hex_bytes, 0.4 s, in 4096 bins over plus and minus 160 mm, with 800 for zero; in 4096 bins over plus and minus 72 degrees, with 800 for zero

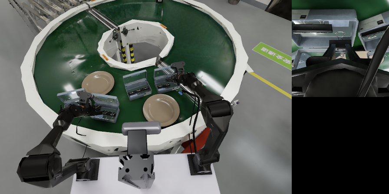R 186 782 640, -9 76 65, -99 1 -15, 20. L -317 787 419, 11 84 54, -98 0 20, 19. Camera 877, -1 84 54, 100 2 0

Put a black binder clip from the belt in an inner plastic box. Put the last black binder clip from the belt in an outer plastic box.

8597B6881800800800FFF81280385380D8A0806FFF
